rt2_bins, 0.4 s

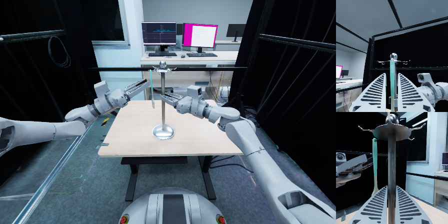R 520 49 254, 62 79 0, 79 -62 0, 18. L 491 133 334, 39 -85 35, -91 -42 -1, 30. Base. Camera -121 26 568, 84 0 -54, 0 -100 0

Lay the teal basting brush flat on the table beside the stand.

0 128 128 128 128 128 128 255 135 113 136 117 123 131 191 128 128 128
